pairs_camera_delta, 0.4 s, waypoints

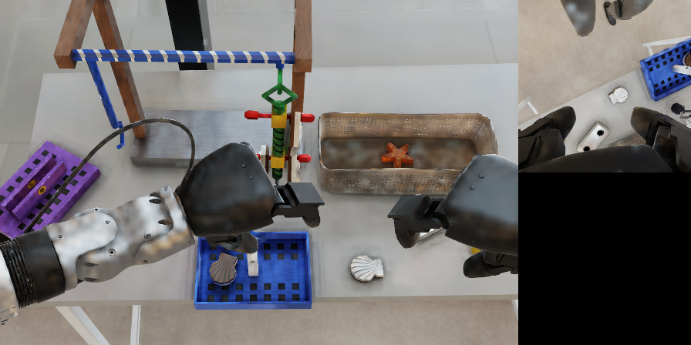R 180 80 579, -19 57 80, -91 -41 7, 52, tips -23 67 126, -22 128 118, -53 60 57. L 23 63 615, 47 38 80, 86 -41 -32, 59, tips 6 48 129, 6 117 134, 42 40 58. Camera 702, -2 -55 -83

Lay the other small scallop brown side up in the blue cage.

R: position x=+14 y=-15 z=-66 rotation rx=-7.6 ry=-2.5 rz=+12.8 grip=+6 thumb thumb_x=+0 thumb_y=+1 thumb_z=+0 index index_x=+0 index_y=-1 index_z=+0 middle middle_x=+0 middle_y=+0 middle_z=+0 | L: position x=+66 y=+29 z=+56 rotation rx=+6.0 ry=-11.8 rz=+13.4 grip=-3 thumb thumb_x=+0 thumb_y=+0 thumb_z=+0
